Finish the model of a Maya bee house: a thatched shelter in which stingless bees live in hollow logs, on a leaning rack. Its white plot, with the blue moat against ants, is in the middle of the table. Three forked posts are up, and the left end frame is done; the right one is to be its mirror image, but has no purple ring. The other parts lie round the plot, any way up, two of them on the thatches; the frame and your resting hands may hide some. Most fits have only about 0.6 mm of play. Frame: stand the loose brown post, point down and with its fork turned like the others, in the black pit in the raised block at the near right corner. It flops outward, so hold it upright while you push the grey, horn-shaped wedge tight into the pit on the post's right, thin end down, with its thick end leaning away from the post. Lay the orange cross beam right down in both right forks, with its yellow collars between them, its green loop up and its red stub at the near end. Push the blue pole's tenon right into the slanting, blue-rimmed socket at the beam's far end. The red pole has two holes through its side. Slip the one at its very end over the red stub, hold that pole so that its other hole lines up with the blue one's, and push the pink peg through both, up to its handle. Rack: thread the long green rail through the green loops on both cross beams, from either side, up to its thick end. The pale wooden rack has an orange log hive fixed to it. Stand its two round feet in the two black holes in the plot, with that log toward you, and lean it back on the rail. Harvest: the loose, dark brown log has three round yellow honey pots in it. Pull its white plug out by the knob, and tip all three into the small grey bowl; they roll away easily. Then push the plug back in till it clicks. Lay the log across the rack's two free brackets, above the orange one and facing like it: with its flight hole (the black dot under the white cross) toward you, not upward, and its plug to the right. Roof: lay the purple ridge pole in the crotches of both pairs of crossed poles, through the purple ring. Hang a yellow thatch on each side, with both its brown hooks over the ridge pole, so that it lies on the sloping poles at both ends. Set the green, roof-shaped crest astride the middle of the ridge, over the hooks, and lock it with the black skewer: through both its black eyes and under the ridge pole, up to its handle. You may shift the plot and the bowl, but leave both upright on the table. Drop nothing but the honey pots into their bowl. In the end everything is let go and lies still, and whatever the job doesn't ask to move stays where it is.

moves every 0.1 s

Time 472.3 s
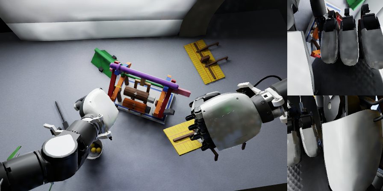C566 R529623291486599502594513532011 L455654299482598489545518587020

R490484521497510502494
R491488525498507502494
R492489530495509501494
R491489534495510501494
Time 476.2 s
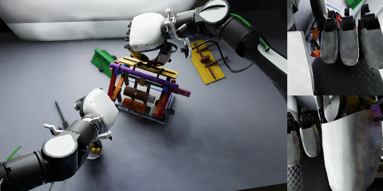C566 R500645343492597476594499466011 L455654299482598489545518587020

R498505496
R498504496501500500494
R498504496
R499505496
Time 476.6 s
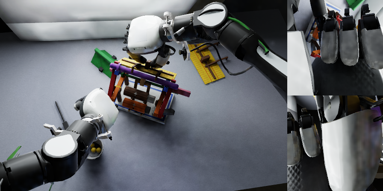C566 R499646342492597477594500466011 L455654299482598489545518587020

R499505497
R500505499
R500506502
R500504502
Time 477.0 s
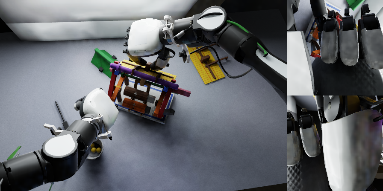C566 R499648341492597477594500466011 L455654299482598489545518587020

R500502501
hold
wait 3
R500500500500500500514 L492498508500496498500
R500500500500500500513 L483496516500493496500
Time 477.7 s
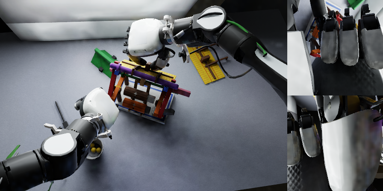C566 R499648341492597476594500466011 L455654300485598489545517588020

R501492503501500500509 L474494524501490495500
R501484505501500500505 L467493527501488495500
R501483505 L474494521500490496500
R500482507502501502500 L476494520500490495500
